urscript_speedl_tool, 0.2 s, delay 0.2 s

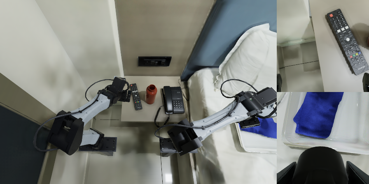R 501 663 222, 55 83 4, 8 -1 -100, 59. L -100 829 434, 10 84 54, 98 0 -18, 98. Camera 1012, 1 88 47, 100 -1 0

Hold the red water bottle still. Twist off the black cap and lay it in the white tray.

speedl(in_tool([0.145, 0.014, 0.173, 0.06, -0.44, -0.12]), a=5) # right
rq_move(208) # right
speedl(in_tool([0.000, 0.000, 0.000, 0.00, 0.00, 0.00]), a=5) # left
rq_move(0) # left
